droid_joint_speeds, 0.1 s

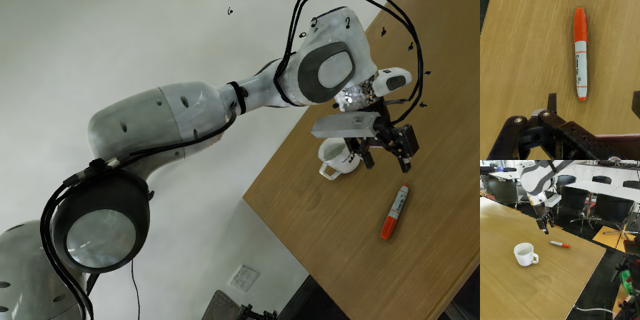R joints -12 56 -1 -69 -3 105 -9, 634 -160 98, -37 4 -93, 8 100 1, 78. Camera 337 -498 605, 28 85 -44, 45 -52 -73

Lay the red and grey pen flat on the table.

[0.00, -0.03, 0.01, 0.07, -0.01, -0.09, -0.04, 0.00]
